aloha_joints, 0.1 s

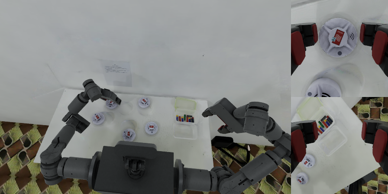R joints 33 42 40 -108 -57 -133 -60, 346 -423 286, 30 0 -95, -65 -73 -21, 106. L joints -144 -86 130 -99 -33 117 -38, 574 274 42, 33 -10 -94, -29 -96 0, 106. Camera -135 -40 1271, 53 4 -85, 9 -100 1
[-2.516, -1.501, 2.271, -1.721, -0.572, 2.042, -0.663, 1.00, 0.573, 0.736, 0.702, -1.879, -0.990, -2.317, -1.052, 1.00]

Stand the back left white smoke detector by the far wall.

[-2.516, -1.504, 2.269, -1.708, -0.572, 2.038, -0.664, 1.00, 0.573, 0.736, 0.702, -1.879, -0.990, -2.317, -1.052, 1.00]
